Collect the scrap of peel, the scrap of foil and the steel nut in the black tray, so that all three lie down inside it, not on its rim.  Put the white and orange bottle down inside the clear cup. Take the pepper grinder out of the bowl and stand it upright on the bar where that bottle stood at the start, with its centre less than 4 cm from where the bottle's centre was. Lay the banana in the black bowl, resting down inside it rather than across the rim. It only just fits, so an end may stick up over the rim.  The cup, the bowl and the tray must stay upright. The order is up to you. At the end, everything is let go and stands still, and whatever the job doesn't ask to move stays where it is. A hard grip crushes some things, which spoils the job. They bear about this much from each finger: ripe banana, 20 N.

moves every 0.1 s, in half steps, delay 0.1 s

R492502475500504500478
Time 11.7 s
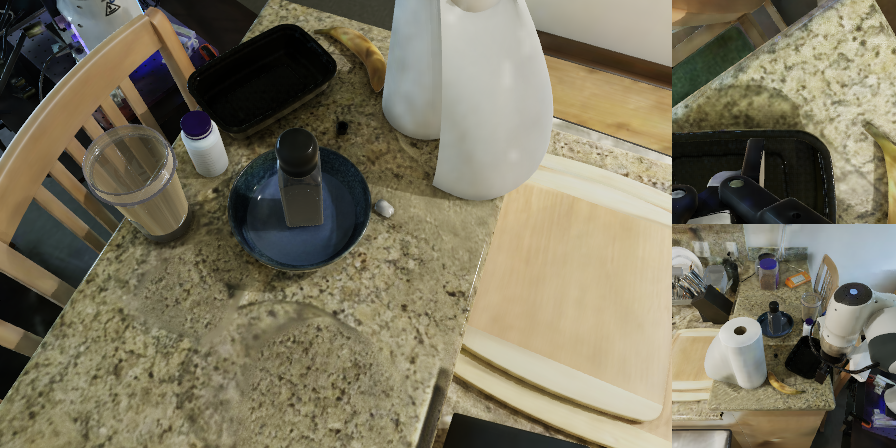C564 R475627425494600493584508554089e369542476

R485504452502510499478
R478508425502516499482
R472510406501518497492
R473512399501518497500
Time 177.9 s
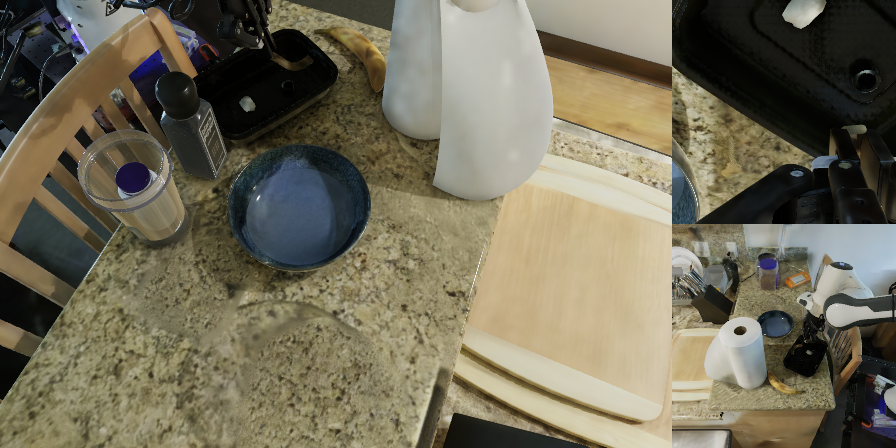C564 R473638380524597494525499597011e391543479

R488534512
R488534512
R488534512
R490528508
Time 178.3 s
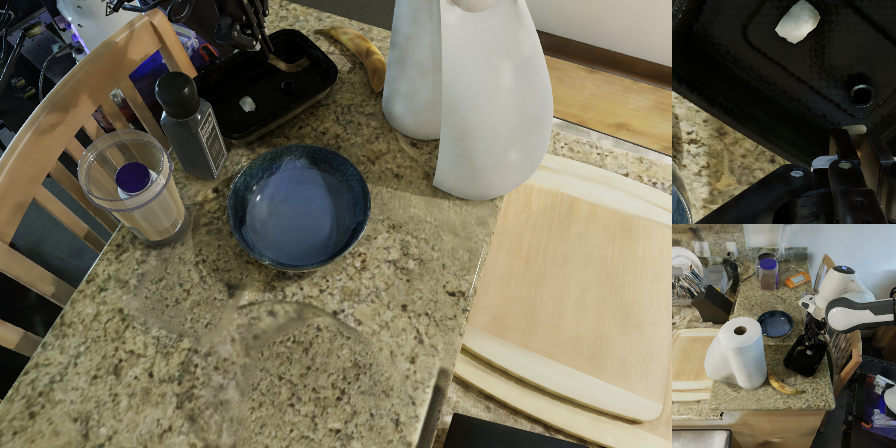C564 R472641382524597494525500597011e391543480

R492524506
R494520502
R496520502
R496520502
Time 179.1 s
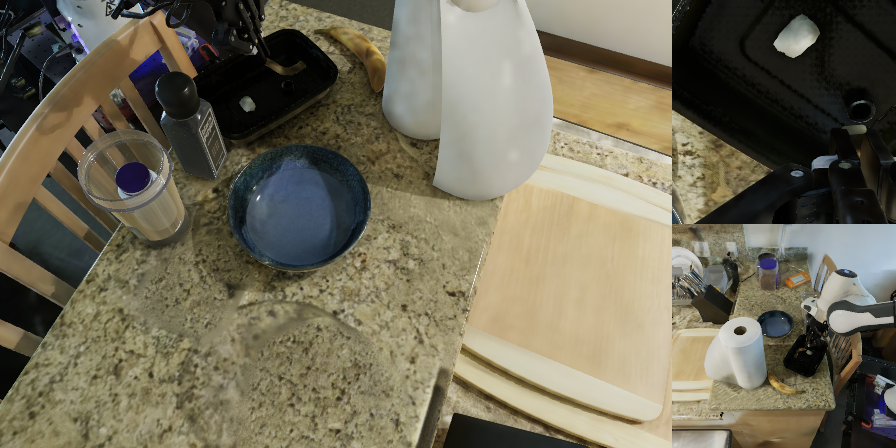C564 R470643383525597494523500597011e391544481

R504502500
R504502500
R504500500
hold
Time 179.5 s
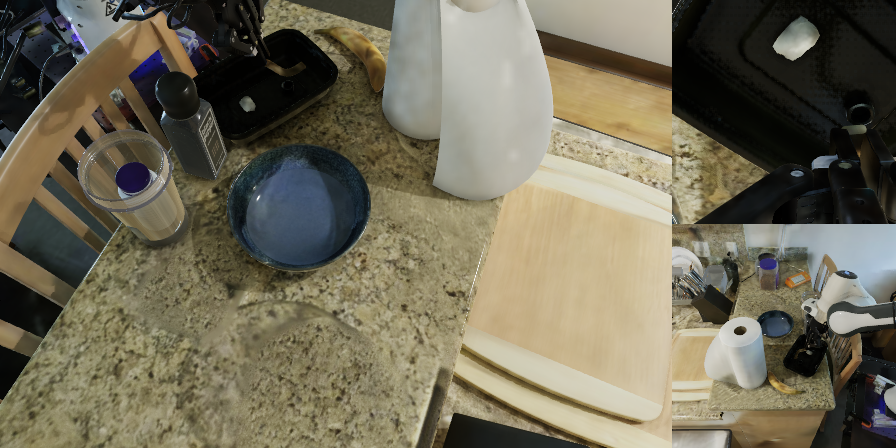C564 R470644383525597494522500597011e391544481

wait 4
R499512498
R499524498
R497536499
R496546500
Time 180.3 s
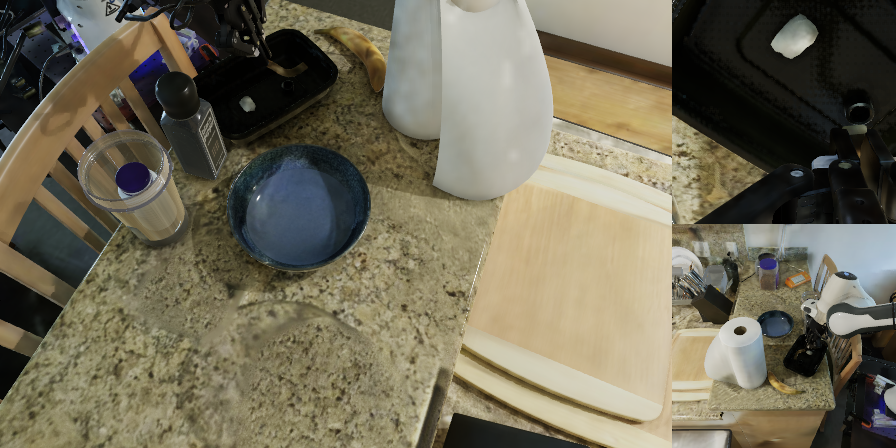C564 R471645383526596494522500598011e391544480

R494546500
R494542500
R494536500
R496524500
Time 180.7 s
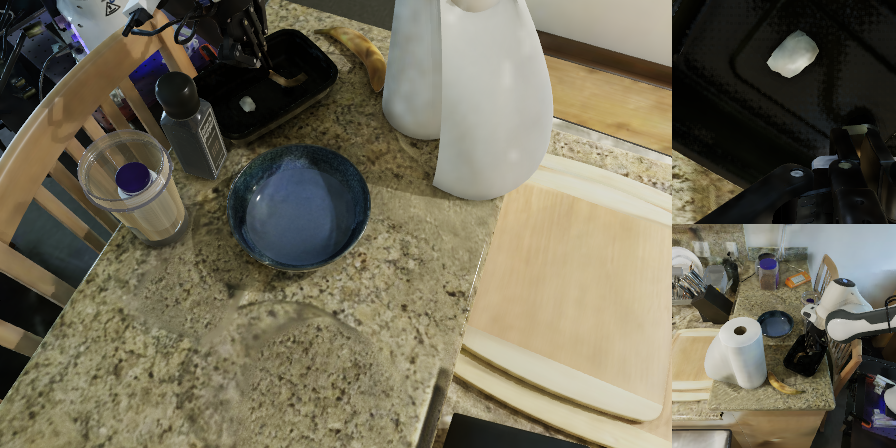C564 R470651383525597494523500597011e391543478

R496522500
R496520500
R496522500
R496524500
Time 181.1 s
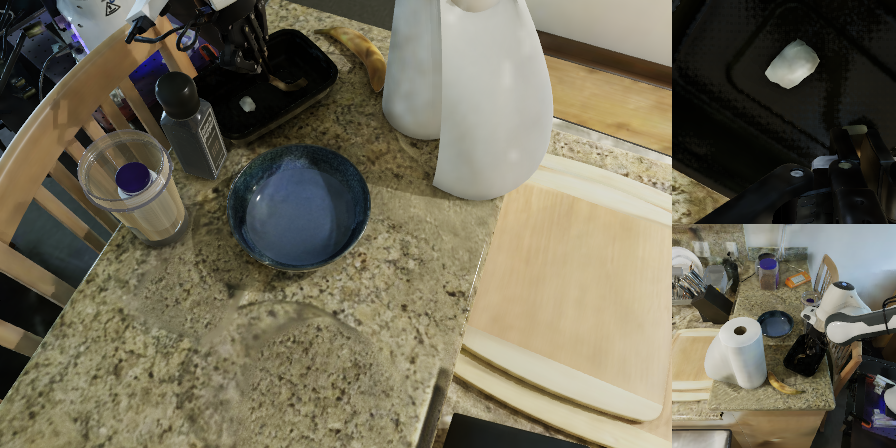C564 R470653383526597494523500597011e392543476

R496522500
R496516500
R496510500
R496506500500498500522
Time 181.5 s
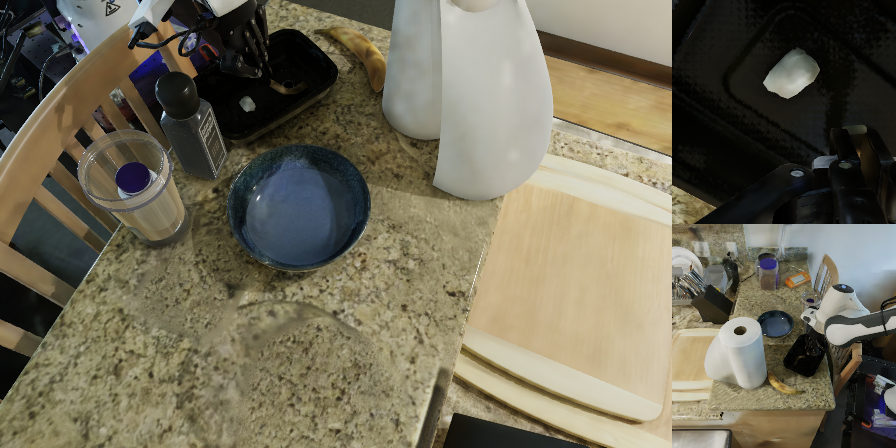C564 R470656384525597494523500597011e392542475

R496506500500498500522
R496506500500498500522
R496506500498500501513
R497504499
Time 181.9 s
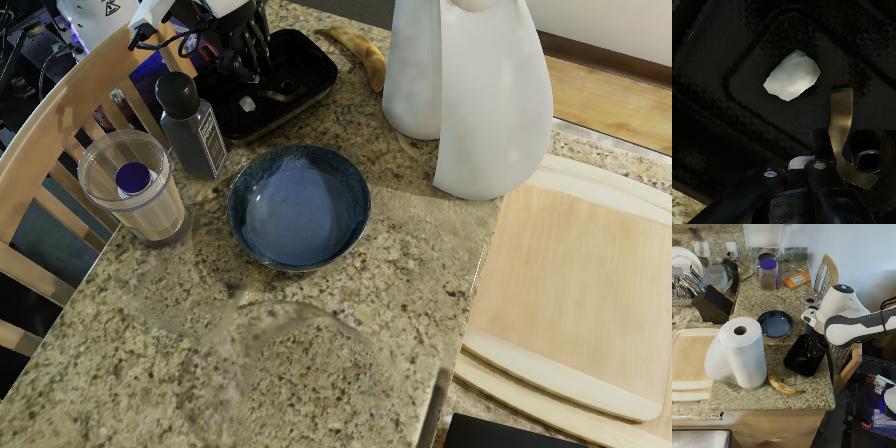C564 R470656384526596494523500597032e392542475

hold
hold
hold
hold
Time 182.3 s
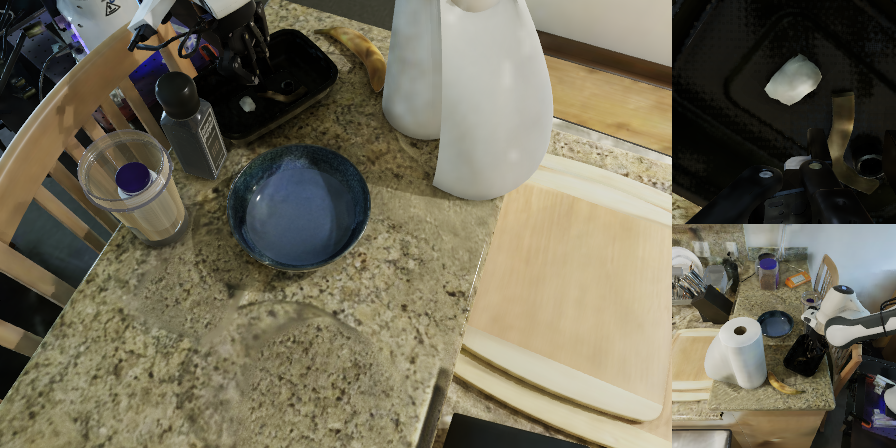C564 R470657383525597493523501597034e392542475

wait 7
R499470503
R500442504
R520424522501510502500
R538414540503520503500
R556428552505532507500
R566448561504538509500
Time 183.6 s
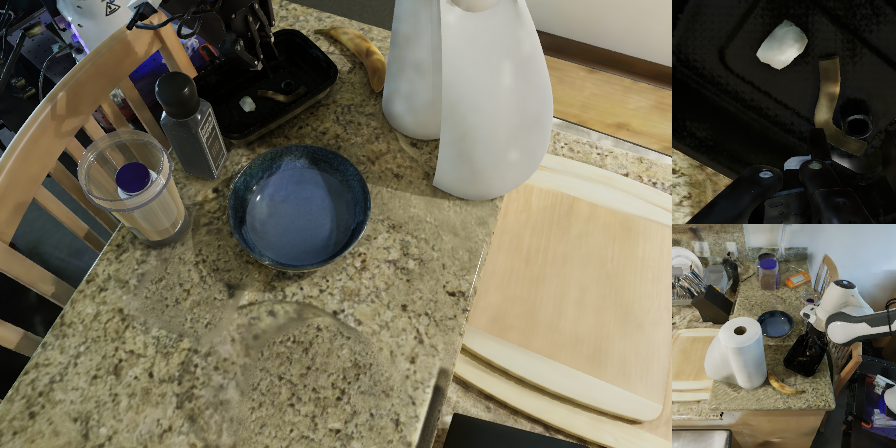C564 R474649385526596492527500596034e392544480

R568470560505542511522
R566486555505544511522
R563496548505546513519
R563500543505546513509e531502485
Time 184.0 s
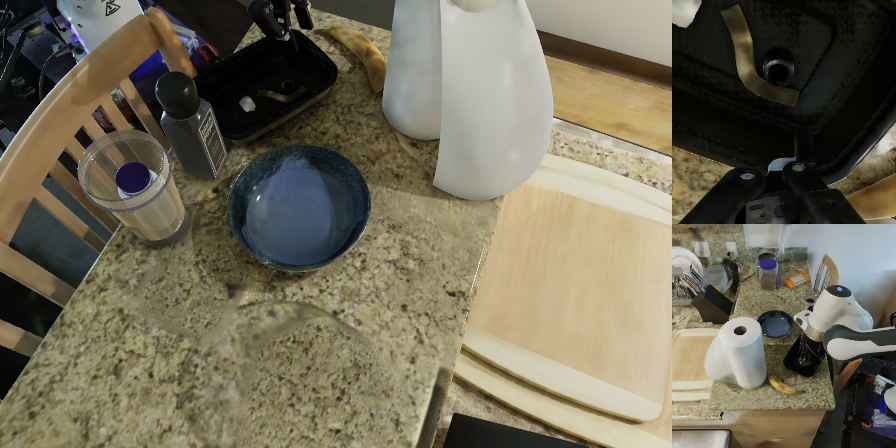C564 R485645395522597489545500589051e395546486

R565504542507546512500e533500475
R567508542508544510500
R551506529508532508500
R545506525508530508500
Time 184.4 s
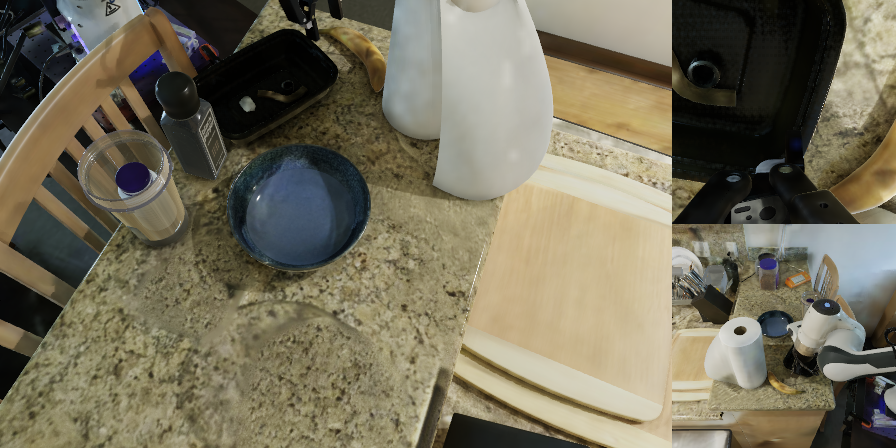C564 R495647402515598486563501578056e399547486

R539504521507528506500
R539504521507528506500
R531502517507522506500
R528500515507520506500
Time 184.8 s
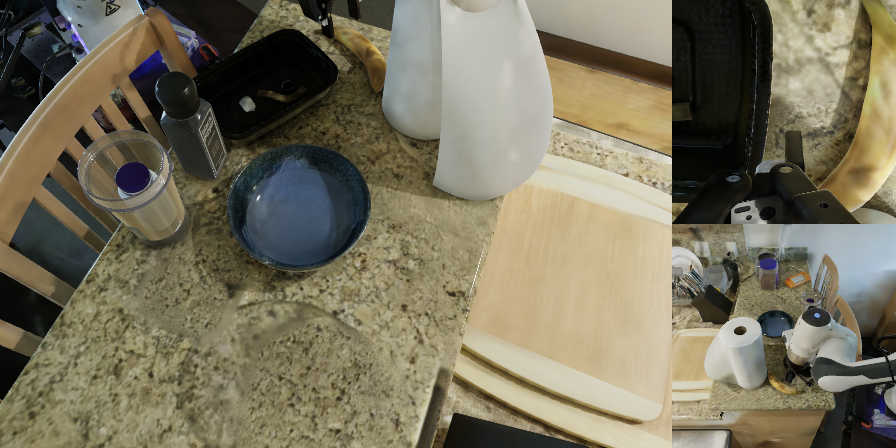C564 R501650406513598486573500569056e403548484

R522498512507516506500
R520496511504514505500
R517494510504514505500
R517494510504514505500
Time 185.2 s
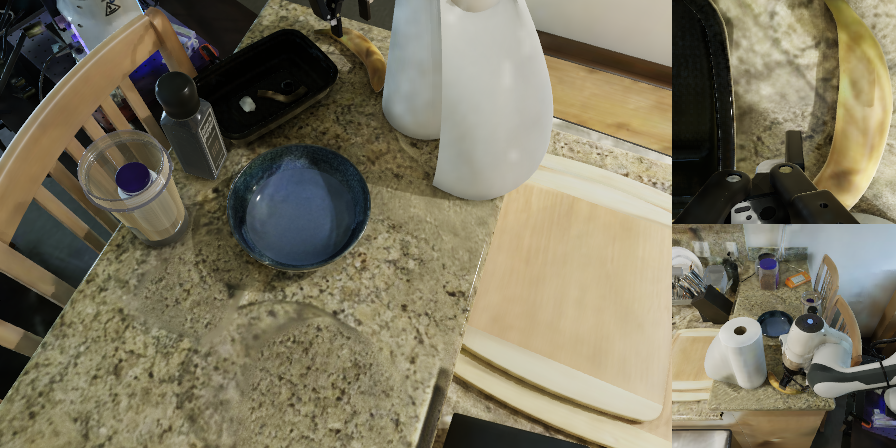C564 R504652408511599487577499564056e406548483

R515494509504512505500
R515494509504512505500
R511490506502510506500
R506488504502506506500
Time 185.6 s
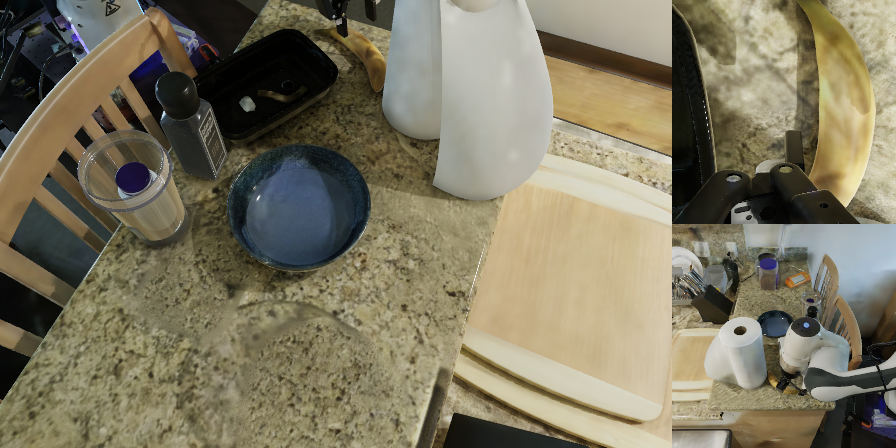C564 R507653409510599488580499560056e408549482

R503486501502504506500e499494483
R500486500502504506500
R500486500502504506500
R498486501502504504500
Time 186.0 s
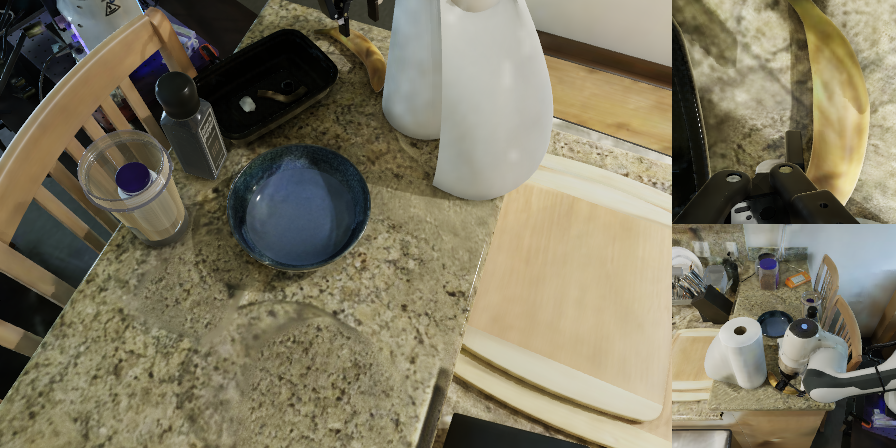C564 R507653409510599488581500559056e409549482

R501488502
R501492502
R498494501
hold
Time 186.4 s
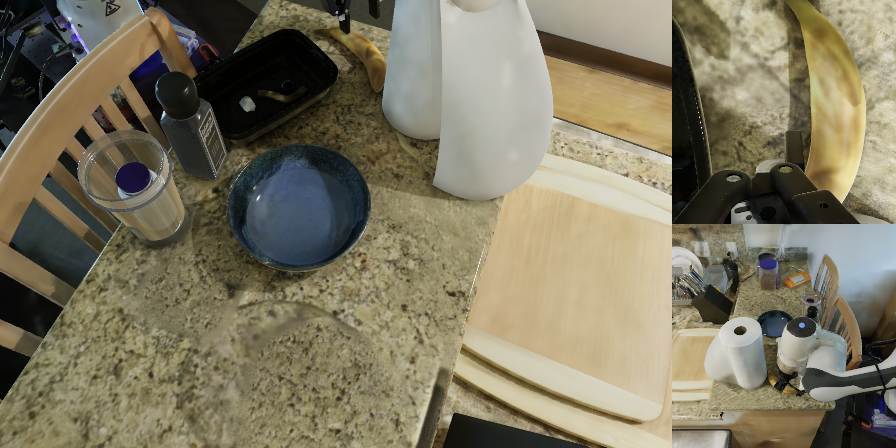C564 R508652410508599488582500558056e409549480

hold
hold
hold
hold
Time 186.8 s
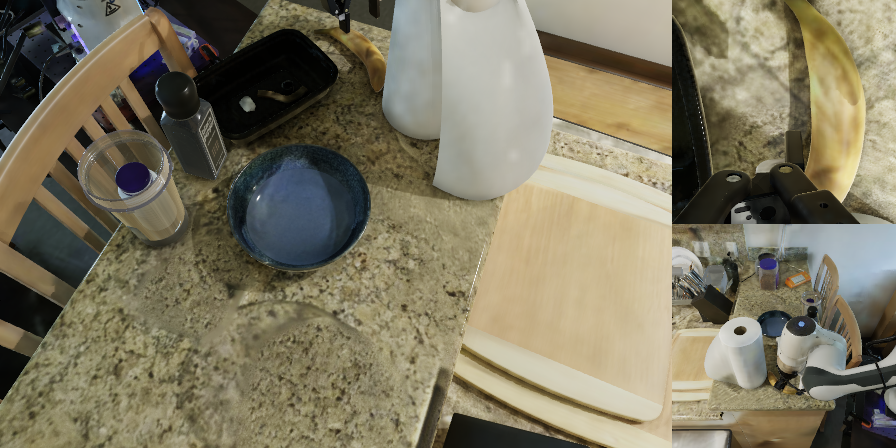C564 R508651410508599489582500557056e408548480

hold
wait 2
R511514485500502500500
R517526469
R523530462500504500500
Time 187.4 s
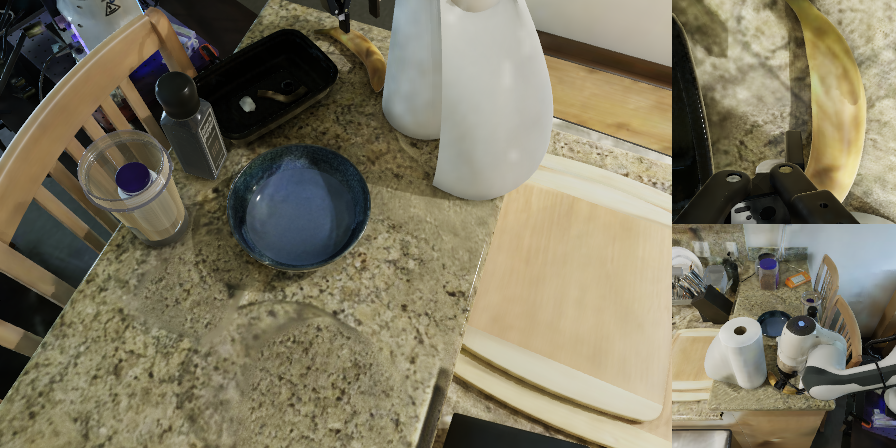C564 R508652409508599489582500557056e409548479

R524534464
R524534475
R524534484
R521534489
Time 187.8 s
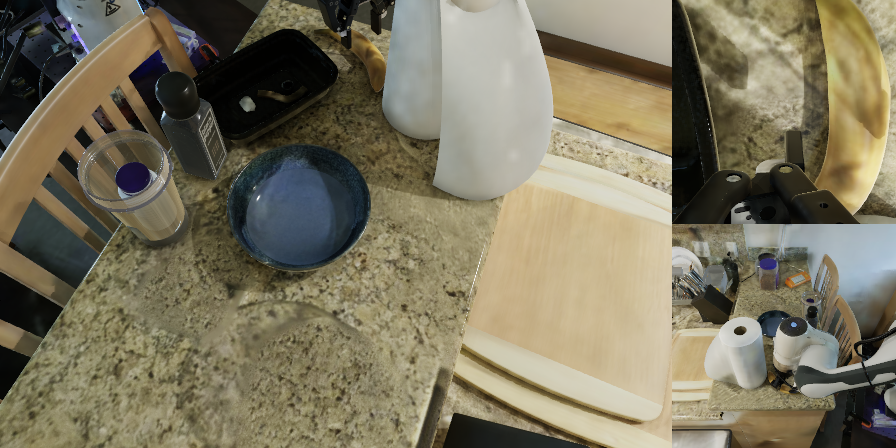C564 R508656405506599489583501555056e413550477

R521528489
R520526490
R519526488
R518528486
